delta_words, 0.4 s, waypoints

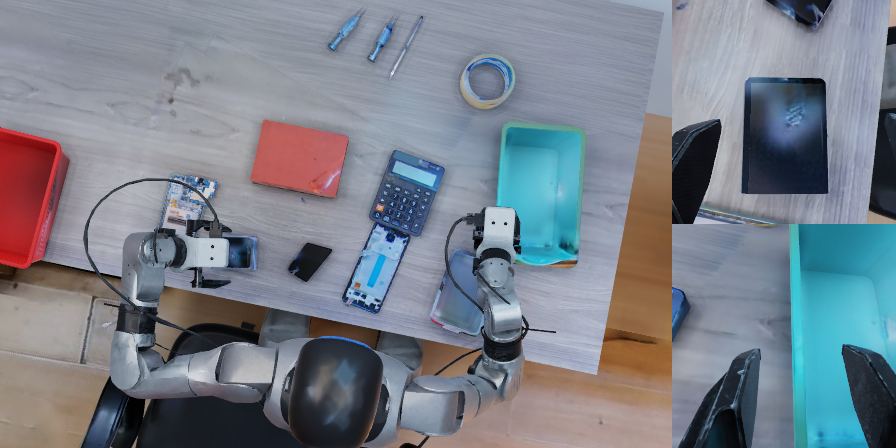R 286 1397 92, 18 65 74, 98 -17 -8, 42. L -194 1411 16, 64 77 -5, -4 -4 -100, 82. Camera 1498, 0 100 5, 100 0 0

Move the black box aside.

R right 5 down 12 away 1 tipaway 0 close 1 L right 2 down 11 away 7 tipaway 1
